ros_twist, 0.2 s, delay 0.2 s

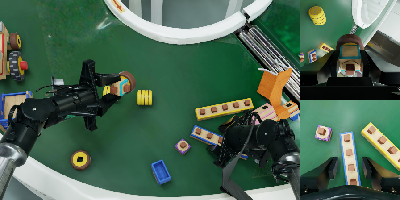R 401 -78 21, 21 45 -87, 93 -36 3, 52. L 418 182 192, 69 -55 -48, 62 9 78, 31. Camera 10 22 1019, 42 9 -90, 20 -98 0

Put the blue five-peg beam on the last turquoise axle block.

right_twist: {linear: {x: 0.004, y: -0.007, z: 0.008}, angular: {x: 0.04, y: 0.08, z: 0.45}}
right_gripper: {position: 0.052}
left_twist: {linear: {x: 0.000, y: 0.000, z: 0.000}, angular: {x: 0.00, y: 0.00, z: 0.00}}
left_gripper: {position: 0.000}
